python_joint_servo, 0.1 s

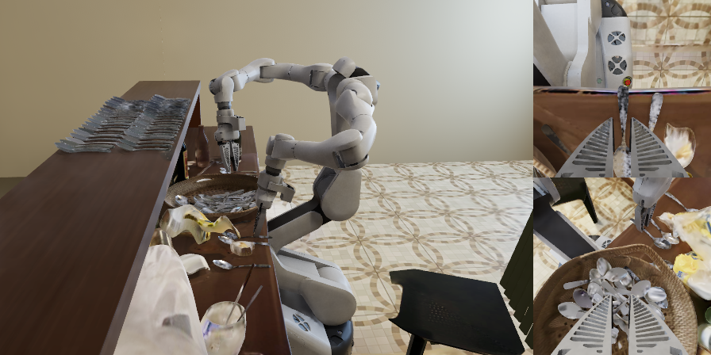R joints 11 -47 -96 -112 19 -21 74, 443 -33 193, -8 26 -96, 76 64 11, 27. L joints 53 79 54 -139 45 -31 -72, 364 218 26, 25 -2 -97, 4 100 -1, 27. Camera 488 1785 814, -10 -93 -34, -99 10 0
right.servo_j([0.184, -0.823, -1.669, -1.947, 0.337, -0.366, 1.295])
right.gripper.move(0.027)
left.servo_j([0.921, 1.371, 0.941, -2.419, 0.778, -0.537, -1.262])
left.gripper.move(0.027)

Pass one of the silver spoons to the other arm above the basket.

right.gripper.move(0.028)
left.servo_j([0.922, 1.359, 0.946, -2.409, 0.784, -0.534, -1.274])
left.gripper.move(0.028)
